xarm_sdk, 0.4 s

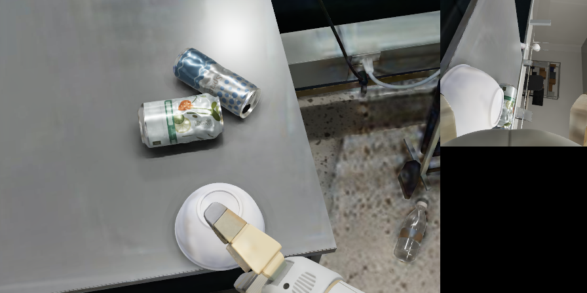R 498 -22 100, 68 70 -22, 13 18 97, 164. Camera 171 22 938, 48 -6 -87, -13 -99 0
arm.set_servo_cartesian([498.4, -22.0, 100.5, 102.9, 2.0, 136.1])
arm.set_gripper_position(823)

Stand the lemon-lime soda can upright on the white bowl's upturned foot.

arm.set_servo_cartesian([530.8, -35.5, 146.6, 117.2, -9.4, 131.1])
arm.set_gripper_position(689)
